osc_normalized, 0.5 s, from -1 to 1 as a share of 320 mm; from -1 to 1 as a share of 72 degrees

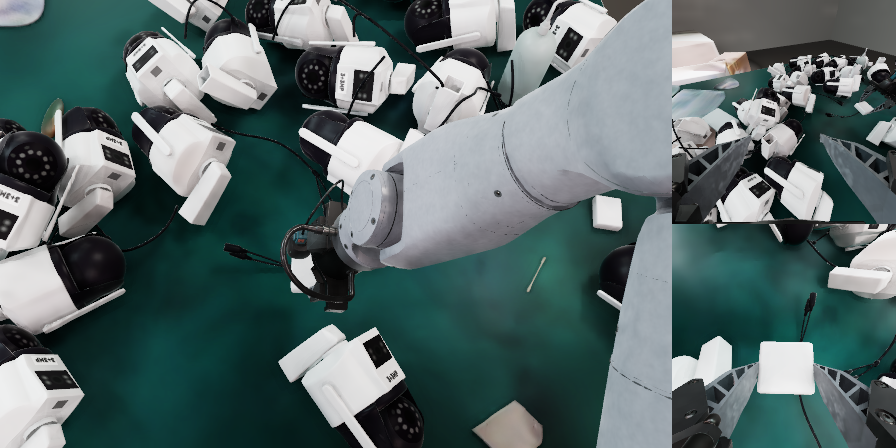R 372 -30 106, 16 40 -90, 99 -11 12, 54. L 262 403 312, 77 -31 -55, -39 -92 -3, 83. Camera 95 -36 816, 44 -5 -90, -11 -99 0

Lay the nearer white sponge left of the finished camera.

[-0.291, 0.367, -0.057, 0.006, 0.089, 0.036, 0.62, 0.000, 0.000, 0.000, 0.000, 0.000, 0.000, -1.00]
